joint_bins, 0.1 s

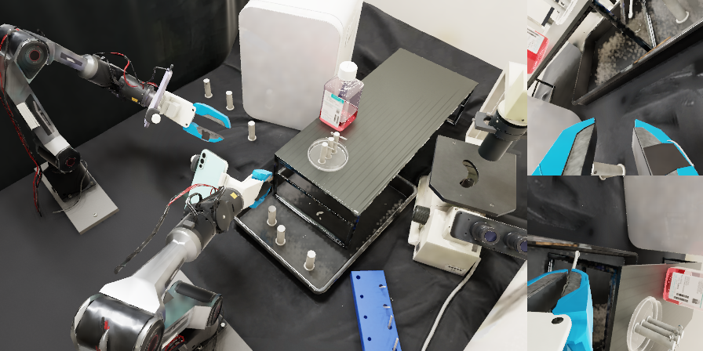R joints 26 54 -22 -23 9 79, 316 -147 129, 78 28 -56, 56 6 82, 2. L joints 12 91 -33 89 -59 148, 355 54 120, 46 -80 -40, -68 -3 -73, 30. Camera -108 -562 904, 44 44 -79, 71 -71 0

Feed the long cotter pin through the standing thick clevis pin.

129 132 131 126 115 133 0 128 127 130 127 126 136 56
